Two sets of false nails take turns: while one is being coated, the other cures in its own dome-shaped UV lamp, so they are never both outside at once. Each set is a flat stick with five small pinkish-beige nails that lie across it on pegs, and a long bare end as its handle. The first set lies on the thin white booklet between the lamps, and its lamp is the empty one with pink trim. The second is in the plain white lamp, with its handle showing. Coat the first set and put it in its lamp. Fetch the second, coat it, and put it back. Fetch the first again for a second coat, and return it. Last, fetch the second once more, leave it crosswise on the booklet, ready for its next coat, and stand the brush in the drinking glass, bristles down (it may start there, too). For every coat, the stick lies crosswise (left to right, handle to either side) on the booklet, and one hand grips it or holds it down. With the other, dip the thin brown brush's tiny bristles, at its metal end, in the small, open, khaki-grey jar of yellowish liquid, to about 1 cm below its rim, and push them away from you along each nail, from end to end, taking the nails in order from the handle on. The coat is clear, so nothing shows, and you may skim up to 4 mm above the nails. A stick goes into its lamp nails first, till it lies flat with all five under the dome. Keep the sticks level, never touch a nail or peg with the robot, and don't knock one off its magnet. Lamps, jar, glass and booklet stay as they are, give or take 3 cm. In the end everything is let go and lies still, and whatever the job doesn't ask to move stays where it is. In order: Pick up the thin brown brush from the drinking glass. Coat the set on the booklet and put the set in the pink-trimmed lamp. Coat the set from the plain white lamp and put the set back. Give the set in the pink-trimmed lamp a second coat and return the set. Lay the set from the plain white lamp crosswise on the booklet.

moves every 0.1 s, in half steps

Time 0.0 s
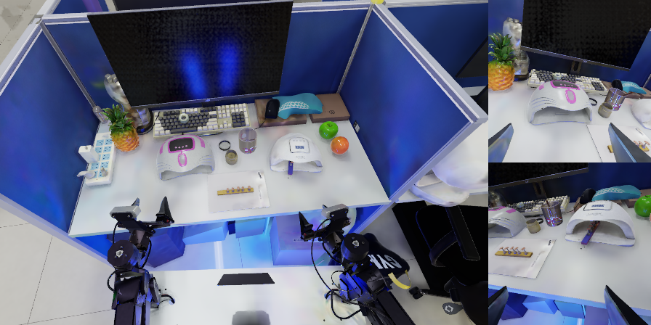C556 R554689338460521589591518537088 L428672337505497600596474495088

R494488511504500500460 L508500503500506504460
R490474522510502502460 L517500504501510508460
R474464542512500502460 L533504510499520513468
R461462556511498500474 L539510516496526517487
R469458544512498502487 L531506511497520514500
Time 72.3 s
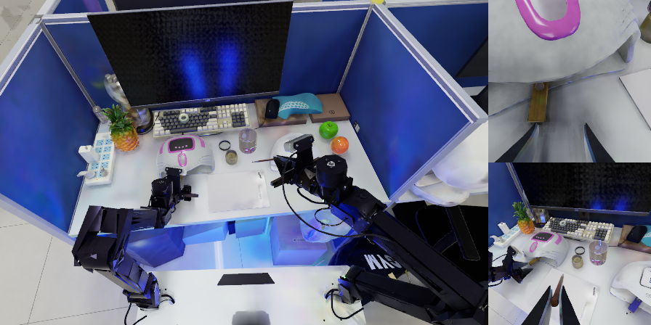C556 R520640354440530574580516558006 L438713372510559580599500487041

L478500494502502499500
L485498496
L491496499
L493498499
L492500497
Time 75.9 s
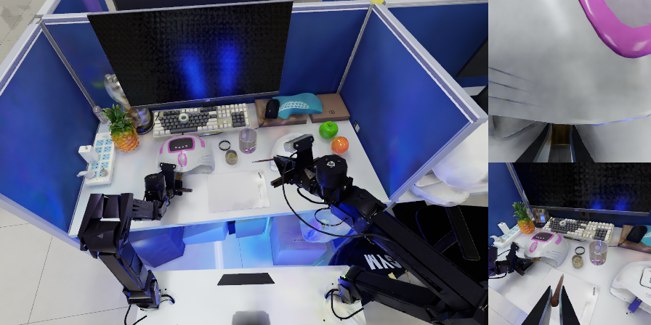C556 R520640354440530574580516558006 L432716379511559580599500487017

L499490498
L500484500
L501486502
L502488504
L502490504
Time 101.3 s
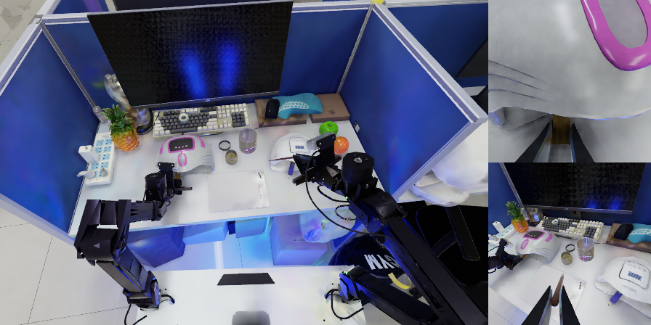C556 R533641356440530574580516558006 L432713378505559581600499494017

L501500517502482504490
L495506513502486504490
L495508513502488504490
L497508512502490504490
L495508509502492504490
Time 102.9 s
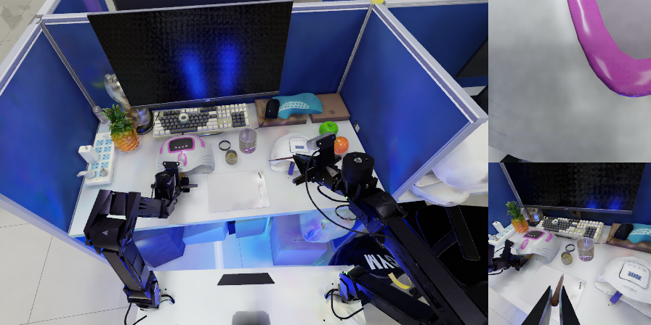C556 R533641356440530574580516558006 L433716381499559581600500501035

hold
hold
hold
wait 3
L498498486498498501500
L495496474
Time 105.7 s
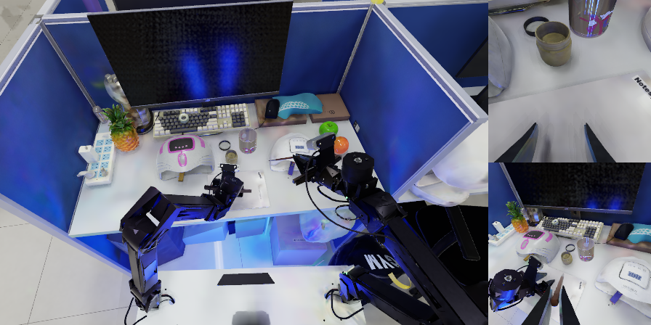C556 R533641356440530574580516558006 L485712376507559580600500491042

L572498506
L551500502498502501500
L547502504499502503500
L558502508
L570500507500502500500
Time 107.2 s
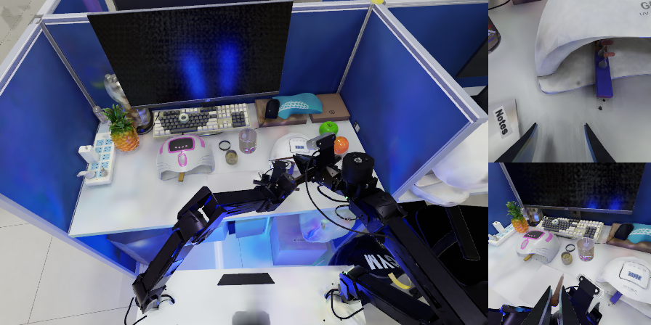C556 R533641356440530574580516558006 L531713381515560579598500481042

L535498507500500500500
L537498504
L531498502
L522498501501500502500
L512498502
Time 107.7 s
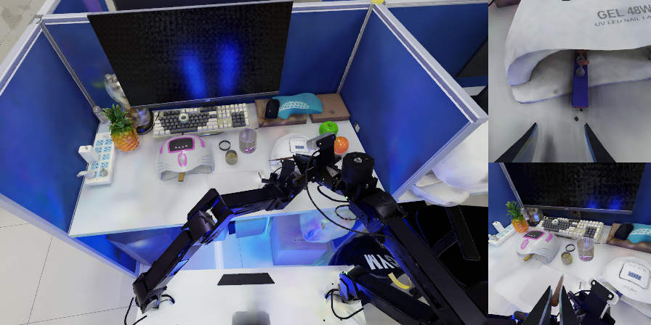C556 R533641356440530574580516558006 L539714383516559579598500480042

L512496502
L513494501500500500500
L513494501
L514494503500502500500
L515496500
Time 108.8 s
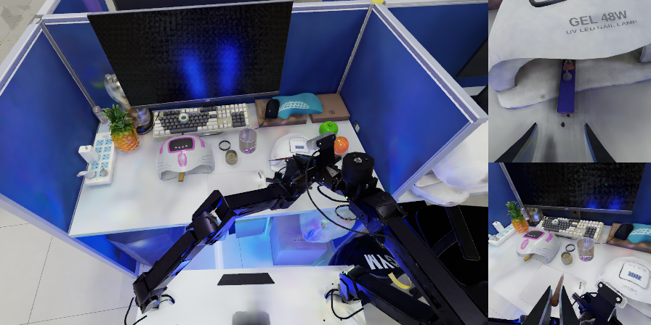C556 R533641356440530574580516558006 L543714383517559579598500479042

L502496499
hold
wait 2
L505500507501506497500
L512502512501512497500
L512508523500512500500
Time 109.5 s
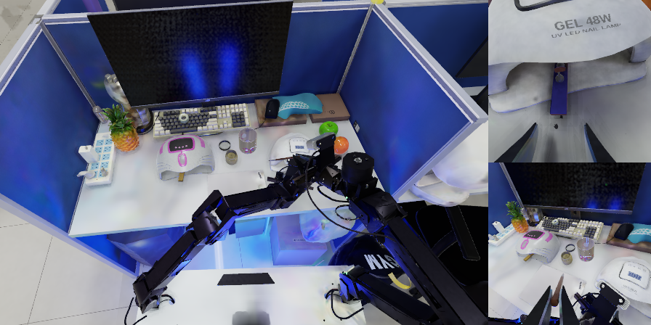C556 R533641356440530574580516558006 L545713383521559578597499475042

L510512528499508503500
L502516525499506503500
L500512520
L502506519502500499500
L504504515
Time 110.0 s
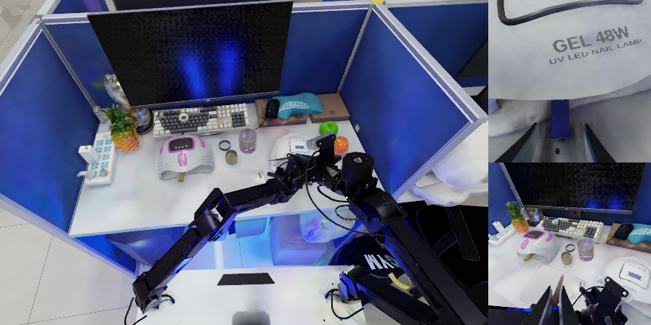C556 R533641356440530574580516558006 L546715389523559577596499472042

L500504511
L499504507
L498502505
L500502504
L500502504500500500460
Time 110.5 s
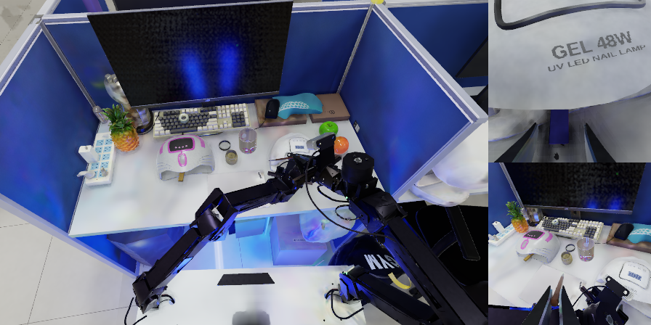C556 R533641356440530574580516558006 L546715390523559577596499472034

L497504503501500502460
L497504503501500502473
L498504501500500500483
L498502501500498500483
L498502501500500500483
L497500499
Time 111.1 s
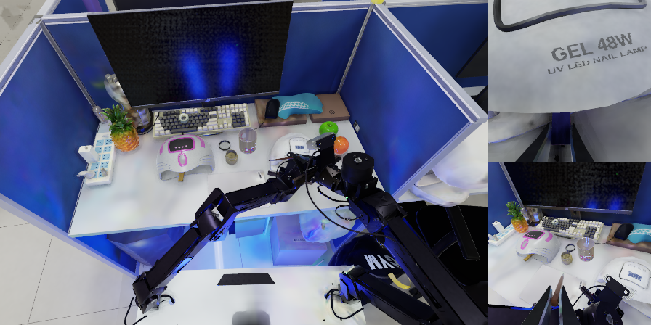C556 R533641356440530574580516558006 L546715390523558578596499472017

L497496499498500501490
L499492498
L499488498
L500488500
L500490500
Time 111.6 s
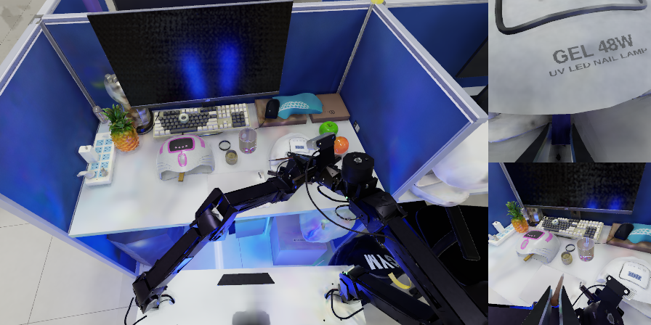C556 R533641356440530574580516558006 L546715390523559577596500472017

L502490499
L502490499
L500490500
L500490500
L502492499
L500492500
L500492500
L503494501
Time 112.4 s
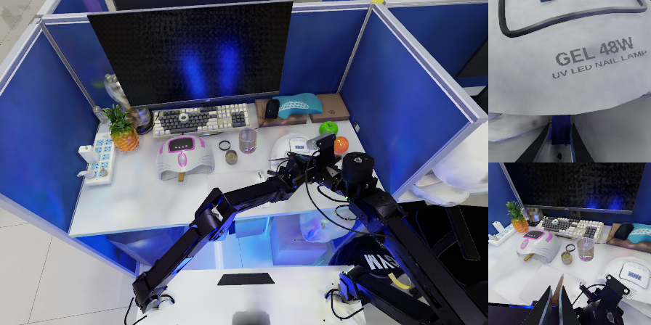C556 R533641356440530574580516558006 L545714390523560577596500472017

L503496501
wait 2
R497500508500498500495 L501494493503502497490
R492502517 L501492487503506497490
R483508542501496497495 L491494469503510497490
R479514561500494496495 L482496453503514497490
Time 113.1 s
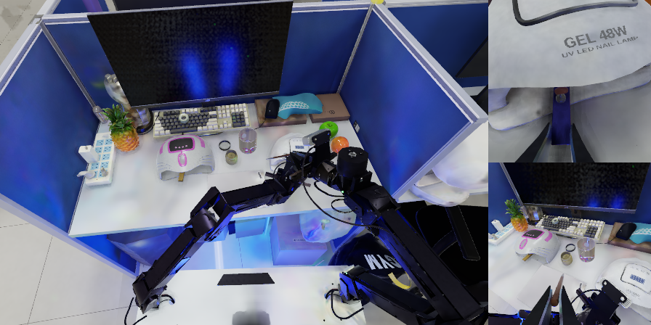C556 R531643361439532573579516559006 L543714386526559576595499468017

R486510543 L490496467504510498490
R487508540500496496495 L492494471504510498490
R482508554500496496495 L484498463502512499490
R479520563498496494495 L480500459500512500490
R480520565498496494495 L483498460502514499490
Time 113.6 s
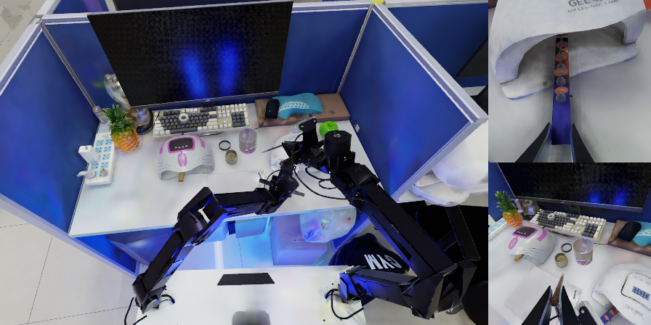C556 R527648374439538570578515560006 L538713377533558574592498461017

R478516566499496494495 L480498459503514501490
R478518566498496494495 L478498459503514501490
R480522565498496494495 L478498459500516500490
R480526565496496495495 L476498460500518500490
R479526563496496495495 L475498463502518499490
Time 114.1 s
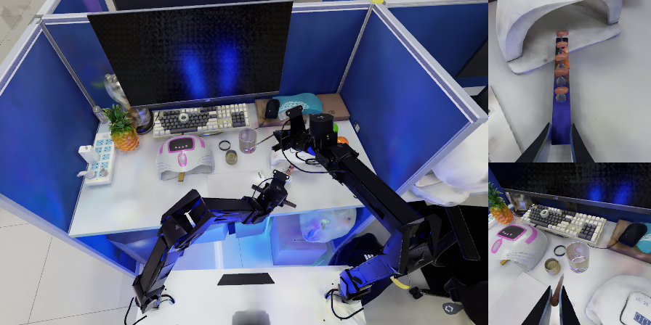C556 R522654389439543567578514562006 L533712368540559570588498452017

R479524563498496494495 L469498463503520501490
R479526563498498494495 L464498463503522501490
R482524560496498495495 L466498467503522501490
R484522555496498495495 L458496464502526499490
R485520550496498495495 L449496457500532500490
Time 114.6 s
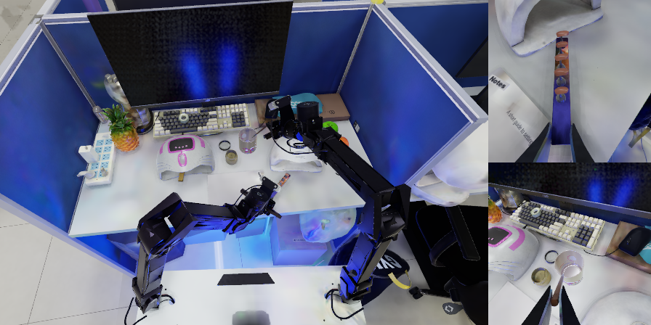C556 R517661406440548564577513562006 L522711358552558563578499437017

R487518540 L455496461501532502490
R493512529 L452498464501532502490
R497504523 L445502463501534502490
R498500516 L455504465499532503490
R499500507 L448504476501534502490
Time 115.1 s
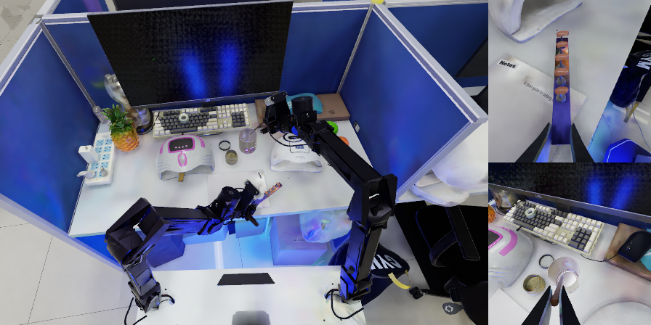C556 R515663412440549564577513562006 L508709351564559550562499421017

L437506479498540501490
L451510482498532501490
L453512487498534501490
L445512493498538501490
L449512498498532501490
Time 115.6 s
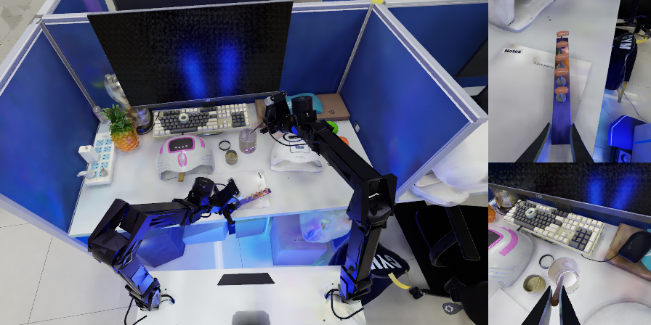C556 R515663412440549564577513563006 L495710352573559535544499410017

L455510502499532498490
L453510507498534496490
L455512506497528499490
L467514503497526499490
L473514503497524497490
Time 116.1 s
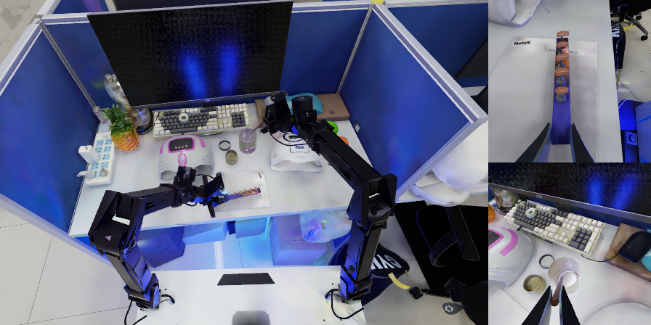C556 R515663412440549563577513563006 L483711358577559522526501404017

L480512498496518495490
L489514496497512497490
L497518497497510497490
L500514496497508497490
L502516490497506497490
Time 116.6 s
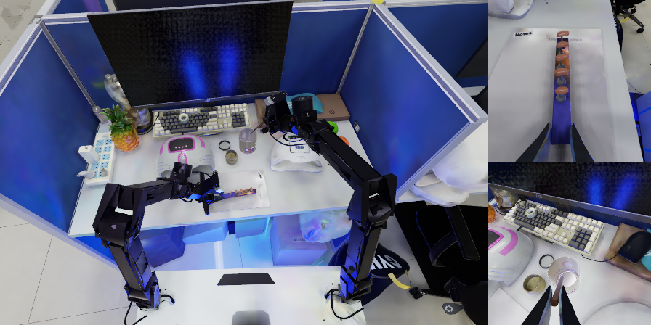C556 R515663412440549563577513563006 L479713360577560519521503402017

L504516489
L505518491497502497490
L503518488494502496490
L503518486492502497490
L504516485492502497490
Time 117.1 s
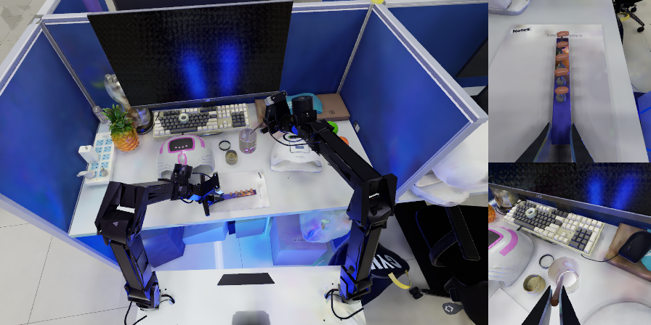C556 R515663412440549563577513563006 L479715360577561519521503402017

L505512487492502497490
L503510488492502497490
L502510488492502497490
L503510488493502499525
L503510486493502499525
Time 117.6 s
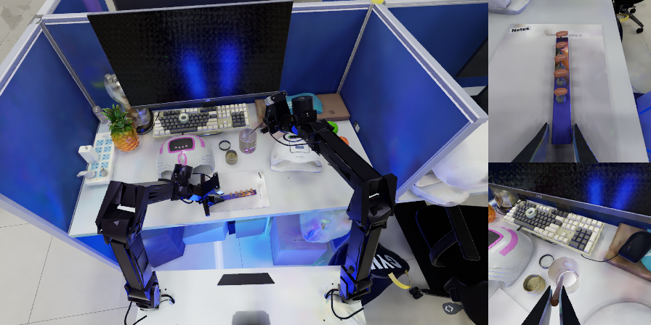C556 R515663412440549563577513563006 L479716360578560518521502402030

L500508489495502498520
L501506493
L504502494
hold
hold
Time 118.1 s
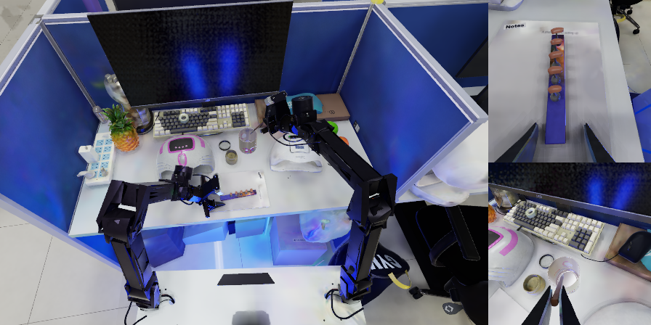C556 R515663412440549563577513563006 L479717359578560516520500402041

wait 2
L500494500
L500490500
L500490500
L501492502
L500494504
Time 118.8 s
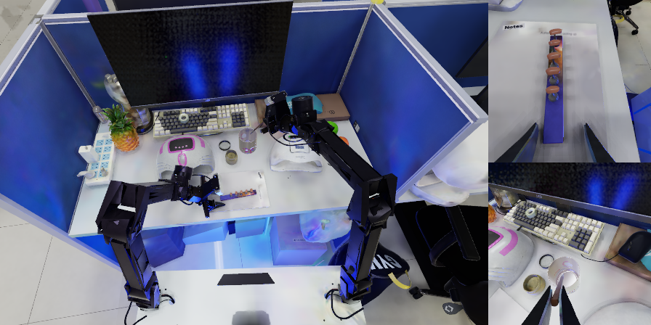C556 R515663412440549563577513563006 L479716358578560516520499402041

L500494504
L501494502
L501494502
L501496502
hold
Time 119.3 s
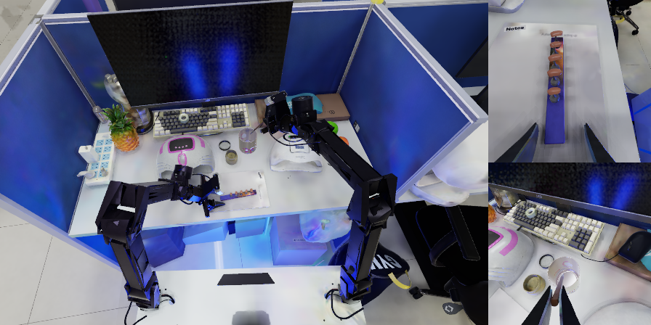C556 R515663412440549563577513563006 L480716358578560516520499402041

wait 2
R502506504502502499495 L495490498
R502512506 L491482493497502499500
R496534511504502500495 L483470490
R488552514 L477464488
R482562519 L476460491
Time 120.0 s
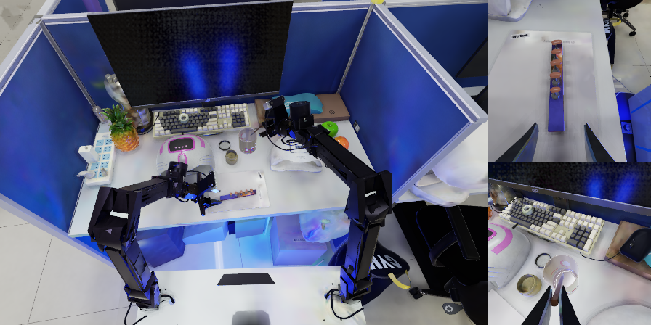C556 R514669414440548564577512563006 L477710357579560515520499402041

R479556518 L477464492
R486534513 L486478493
R489530509 L489486496
R487528510 L491490499501500502500
R487534510 L492488501
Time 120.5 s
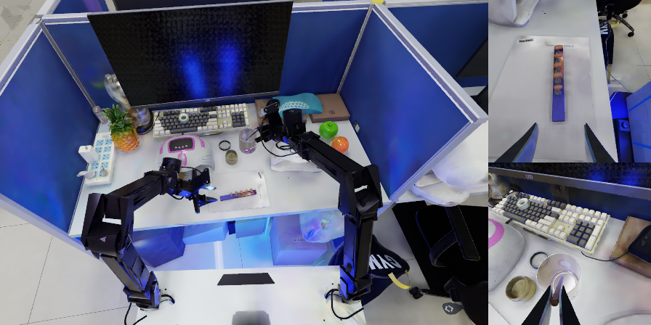C556 R511679416440548564577511563006 L473704357579560515519499402041

R492526506 L494492501
R493518505 L496498500
R493516505
R493518505498502501495
R494516502
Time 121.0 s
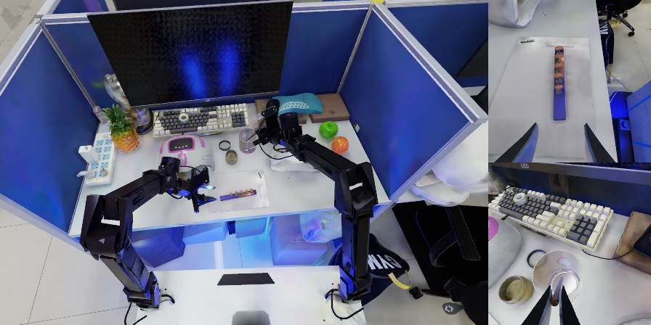C556 R509685417440548564577511563006 L473703357579560515519500402041

R494512502
R494510501500500500495
R494514501
R496510500
R496502500
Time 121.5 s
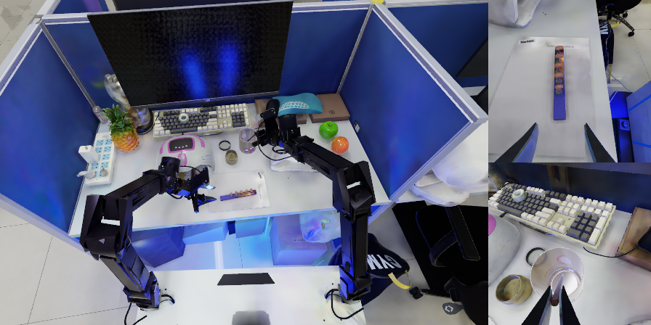C556 R508687418440549563577512563006 L473703357579560515519499402041

hold
hold
hold
R498500501500500500529
R500502500500502500529
R500502500500502500520
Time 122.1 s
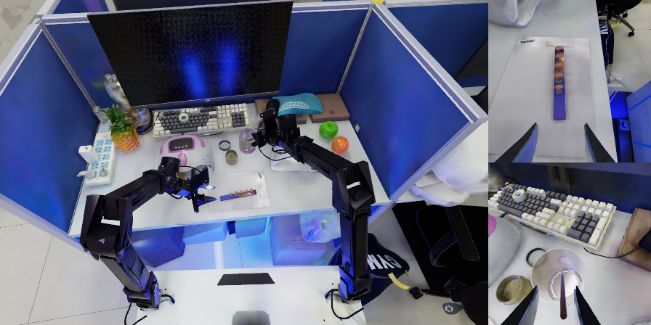C556 R508687418440549564577512563031 L473703357579560515519499402041

hold
hold
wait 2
R507494491500498500500
R513490484
R523470473500498500500
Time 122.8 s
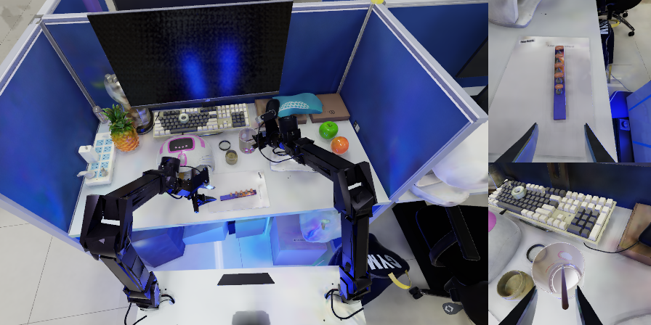C556 R509688416441550563577512563033 L472703357579560515519499402041

R533454464
R538450457
R538456457
R530468468
R524474479
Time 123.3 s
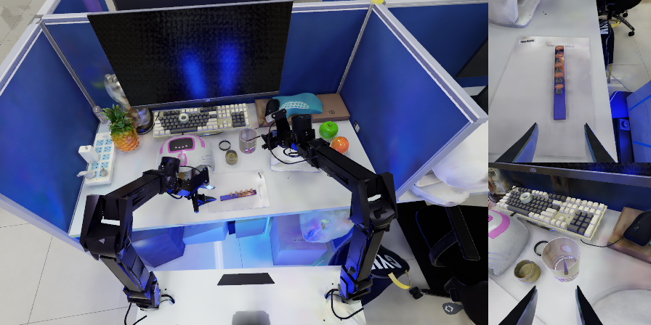C556 R517678408441549564577512562033 L472703357579560515519499402041

R512488488
R506494493
R499498494
R500496496
R500496496
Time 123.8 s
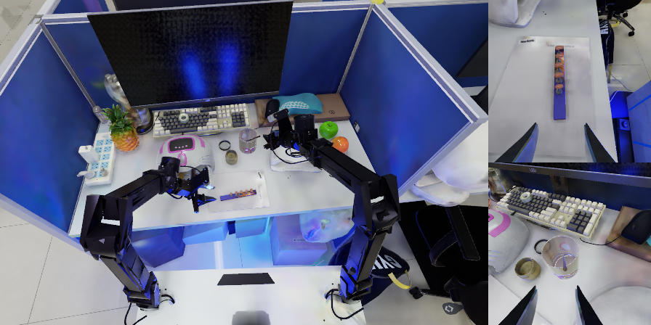C556 R519677407441549564577512562033 L472703357578560515519499402041

R500496496
R499496498
hold
hold
hold
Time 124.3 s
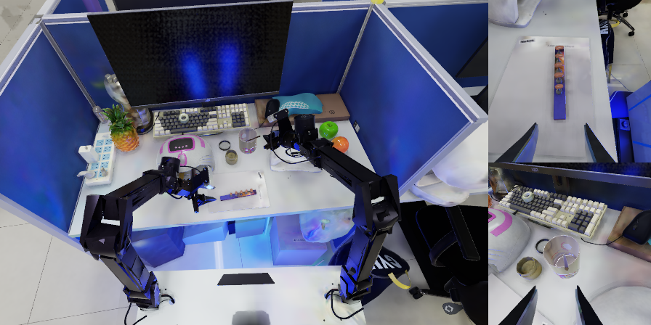C556 R519677407440549563577512563033 L472703357578560515519499402041

hold
hold
hold
hold
hold
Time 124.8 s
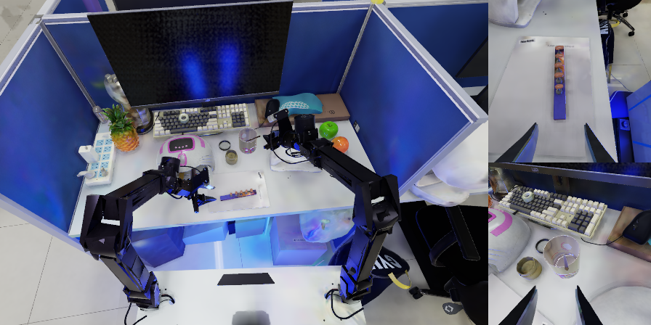C556 R519677407440549563576512563033 L472703357578560515519499402041

hold
hold
hold
hold
hold
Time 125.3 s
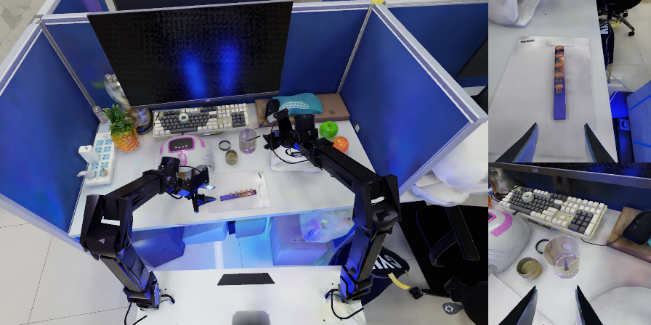C556 R519676407440549563576512563033 L472703357578560515519499402041

done
